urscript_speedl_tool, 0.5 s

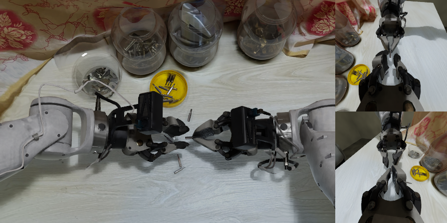R 55 930 227, -98 17 -1, -1 0 100, 3. L 27 930 226, 95 31 1, 1 0 -100, 14. Camera 1036, 0 96 29, 100 0 0

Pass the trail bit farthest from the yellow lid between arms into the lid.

speedl(in_tool([0.000, 0.000, 0.000, 0.00, 0.00, 0.00]), a=5) # right
rq_move(255) # right
speedl(in_tool([0.000, -0.001, 0.006, 0.01, 0.00, 0.00]), a=5) # left
rq_move(255) # left
